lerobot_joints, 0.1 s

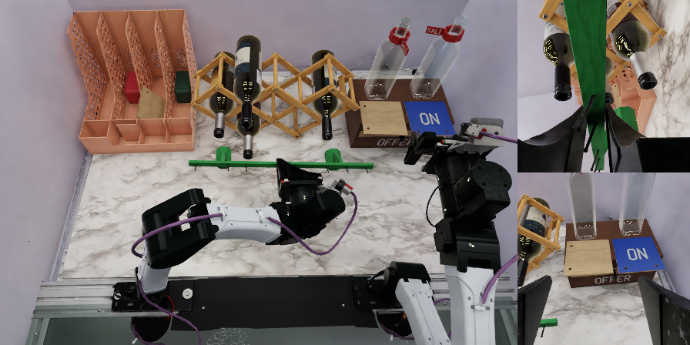R joints -7 31 49 -18 0 0, 252 -330 340, 100 -10 0, -10 -100 0, 83. L joints -74 109 67 10 -73 62, 285 -24 171, 99 6 -15, -16 6 -99, 16. Camera -170 42 941, 49 -1 -87, -1 -100 0
{"right_j1.pos": -6.7, "right_j2.pos": 30.6, "right_j3.pos": 48.6, "right_j4.pos": -17.8, "right_j5.pos": 0.3, "right_j6.pos": -0.1, "right_grip.pos": 96, "left_j1.pos": -74.0, "left_j2.pos": 109.4, "left_j3.pos": 66.9, "left_j4.pos": 10.5, "left_j5.pos": -73.0, "left_j6.pos": 62.3, "left_grip.pos": 19}

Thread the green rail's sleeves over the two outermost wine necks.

{"right_j1.pos": -6.7, "right_j2.pos": 30.6, "right_j3.pos": 48.6, "right_j4.pos": -17.8, "right_j5.pos": 0.3, "right_j6.pos": -0.1, "right_grip.pos": 97, "left_j1.pos": -74.9, "left_j2.pos": 107.2, "left_j3.pos": 67.1, "left_j4.pos": 4.1, "left_j5.pos": -75.2, "left_j6.pos": 62.0, "left_grip.pos": 0}
